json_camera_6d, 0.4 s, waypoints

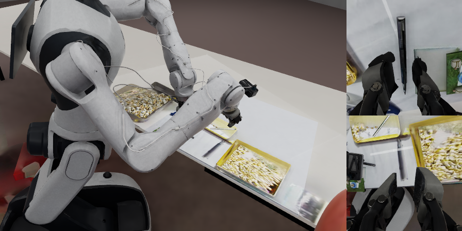R 219 14 1117, 25 38 89, 61 65 -45, 24. L 59 56 1379, 7 88 47, -84 30 -45, 22. Camera 858, 0 -82 -57
{"right": {"position": [0.219, 0.014, 1.117], "rotation": [0.747, -0.661, 0.070, 0.614, 0.647, -0.453], "gripper": 0.024}, "left": {"position": [0.059, 0.056, 1.379], "rotation": [0.539, 0.361, -0.761, -0.840, 0.305, -0.450], "gripper": 0.022}}

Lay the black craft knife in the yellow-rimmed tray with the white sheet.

{"right": {"position": [0.219, 0.014, 1.117], "rotation": [0.749, -0.659, 0.070, 0.613, 0.648, -0.452], "gripper": 0.024}, "left": {"position": [0.057, 0.066, 1.390], "rotation": [0.548, 0.358, -0.756, -0.833, 0.310, -0.457], "gripper": 0.000}}
